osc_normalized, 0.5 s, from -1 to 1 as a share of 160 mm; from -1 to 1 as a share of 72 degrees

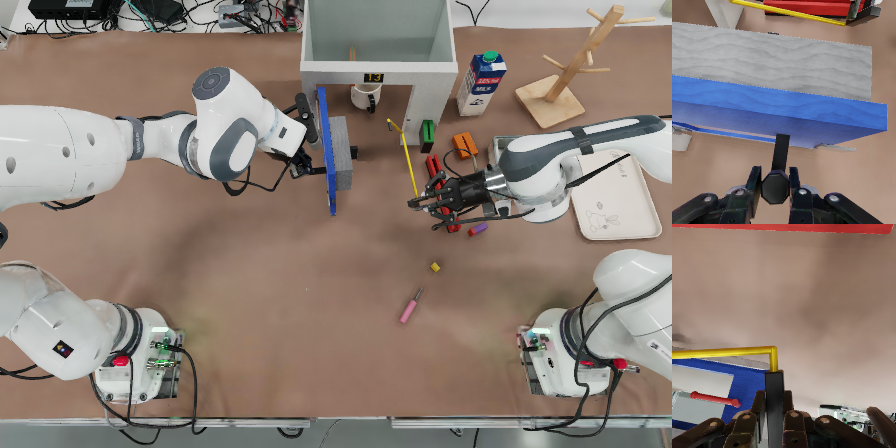R 312 -177 121, -2 83 -56, -97 -16 -20, 16. L 374 100 210, 9 -37 -92, -96 -27 1, 23. Camera -89 21 1043, 35 1 -94, 0 -100 -1

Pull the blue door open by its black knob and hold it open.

[0.226, -0.304, 0.342, -0.051, -0.244, 0.214, 1.00, 0.225, 0.400, 0.005, -0.001, 0.001, -0.105, 1.00]
